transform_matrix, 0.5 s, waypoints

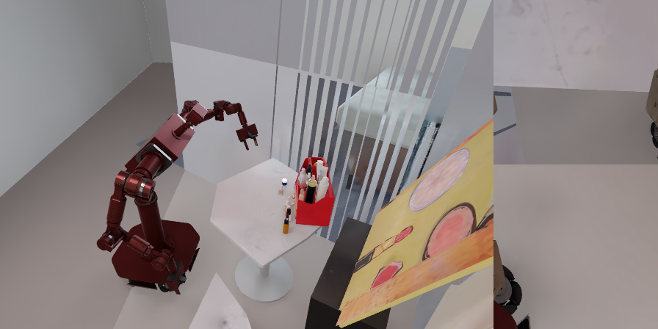R 347 -403 -326, 15 1 -99, 1 -100 -1, 74. L 626 419 166, 38 -31 -87, -63 -78 0, 74. Base. Camera 932 -1466 1321, -15 81 -56, 98 18 0
right matrix: 0.988 0.014 0.151 0.347 0.011 -1.000 0.015 -0.403 0.152 -0.013 -0.988 -0.326; gripper: 0.074
left matrix: 0.678 -0.629 0.380 0.626 -0.549 -0.777 -0.309 0.419 0.490 0.000 -0.872 0.166; gripper: 0.074
base: 0.000 0.000 0.000

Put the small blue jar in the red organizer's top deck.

right matrix: 0.988 0.015 0.152 0.347 0.013 -1.000 0.014 -0.403 0.152 -0.012 -0.988 -0.326
left matrix: 0.678 -0.630 0.380 0.626 -0.549 -0.777 -0.309 0.419 0.490 0.000 -0.872 0.166
base: 0.023 -0.008 -0.021
